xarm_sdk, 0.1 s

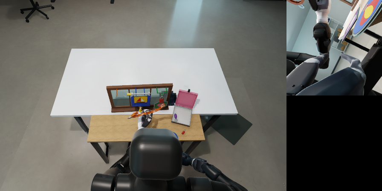R 254 -151 21, 27 95 13, 43 0 -90, 26, tips 1 90 168, 1 137 181, -12 97 120, -32 101 120, -51 103 118. L 444 -6 229, 30 -76 57, 88 45 15, 12, tips -13 113 154, -13 153 160, 5 116 106, 20 117 104, 41 119 104. Camera -81 41 1200, 56 1 -83, 3 -100 1
right.set_servo_cartesian([253.6, -151.0, 20.7, -82.0, -24.5, -19.1])
right.set_gripper_position(246)
right.move_thumb(1.4, 90.3, 167.6)
right.move_index(1.2, 137.5, 181.4)
right.move_middle(-12.0, 96.7, 120.1)
right.move_ring(-32.1, 100.8, 119.7)
right.move_little(-50.6, 103.1, 118.4)
left.set_servo_cartesian([443.7, -6.3, 229.0, 14.7, 53.6, -50.8])
left.set_gripper_position(116)
left.move_thumb(-12.8, 113.4, 154.1)
left.move_index(-13.1, 153.3, 159.9)
left.move_middle(4.8, 115.9, 106.4)
left.move_ring(20.2, 116.6, 103.6)
left.move_little(41.1, 119.2, 104.4)

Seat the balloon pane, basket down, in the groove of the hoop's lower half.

right.set_servo_cartesian([275.8, -163.0, 25.7, -81.2, -20.5, -27.9])
right.set_gripper_position(300)
right.move_thumb(1.3, 90.6, 167.5)
right.move_index(1.2, 137.0, 181.3)
left.set_servo_cartesian([443.8, -6.0, 229.0, 14.6, 53.6, -50.8])
left.set_gripper_position(0)
left.move_thumb(-13.0, 112.8, 154.4)
left.move_middle(4.7, 115.9, 106.2)
